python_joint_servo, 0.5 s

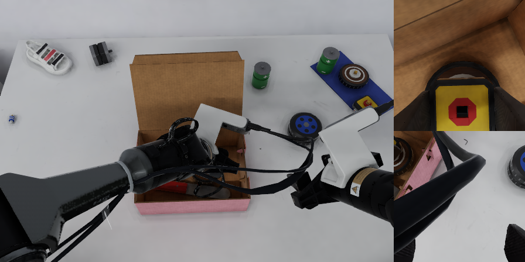R joints 28 59 -38 0 36 0, 233 -174 166, 53 27 -80, 46 -89 1, 62. L joints -50 108 -70 18 36 -44, 306 0 57, 38 -14 -92, -34 -94 1, 43. Camera 5 1 706, 49 2 -87, 1 -100 -2
right.servo_j([0.496, 1.025, -0.658, 0.000, 0.636, 0.000])
right.gripper.move(0.062)
left.servo_j([-0.878, 1.877, -1.222, 0.306, 0.633, -0.769])
left.gripper.move(0.043)

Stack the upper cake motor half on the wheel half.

right.gripper.move(0.063)
left.servo_j([-0.882, 1.899, -1.200, 0.324, 0.601, -0.796])
left.gripper.move(0.000)
